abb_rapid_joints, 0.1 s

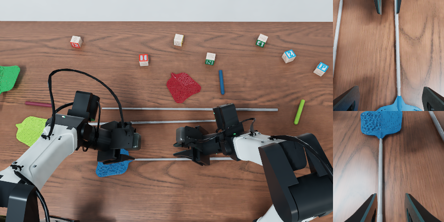R joints 17 101 36 1 -55 -59, 248 -33 55, 0 86 -52, 100 -1 -3, 28. L joints -11 86 46 -40 40 78, 242 101 97, 3 -64 -77, -100 1 -4, 61. Camera 3 -16 893, 41 2 -91, 1 -100 -2
T_ROB_R: MoveAbsJ [17.4,100.9,35.6,0.7,-55.0,-58.5], vmax, fine, tool0;
T_ROB_R: g_MoveTo 28.2;
T_ROB_L: MoveAbsJ [-10.7,86.1,45.8,-39.8,40.2,78.1], vmax, fine, tool0;
T_ROB_L: g_MoveTo 61.5;

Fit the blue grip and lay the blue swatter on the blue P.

T_ROB_R: MoveAbsJ [12.8,97.3,34.6,4.2,-52.9,-52.4], vmax, fine, tool0;
T_ROB_R: g_MoveTo 28.4;
T_ROB_L: MoveAbsJ [-9.3,86.0,40.4,-35.0,45.5,78.0], vmax, fine, tool0;
T_ROB_L: g_MoveTo 53.6;
